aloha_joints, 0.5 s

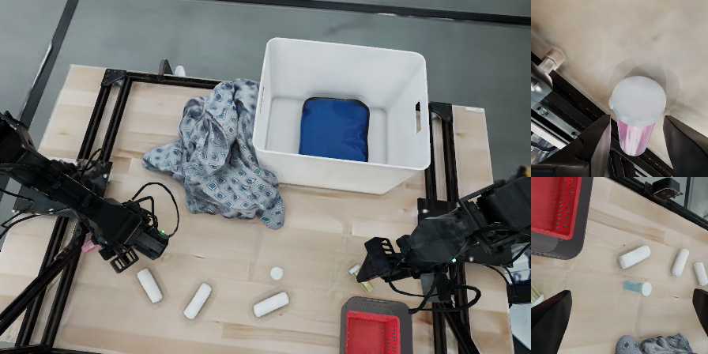R joints 31 56 50 -45 -6 -75, -145 -225 217, -39 51 -77, -14 79 60, 77. L joints -24 98 37 -57 22 -68, -112 377 22, -14 56 -82, -70 -64 -32, 33. Camera -230 -25 873, 36 3 -93, 11 -99 2
[-0.411, 1.719, 0.652, -1.001, 0.389, -1.182, 0.41, 0.537, 0.973, 0.879, -0.785, -0.099, -1.314, 0.96]

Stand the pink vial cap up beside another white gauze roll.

[-0.412, 1.710, 0.656, -1.016, 0.389, -1.184, 0.15, 0.537, 0.973, 0.879, -0.785, -0.099, -1.314, 0.98]
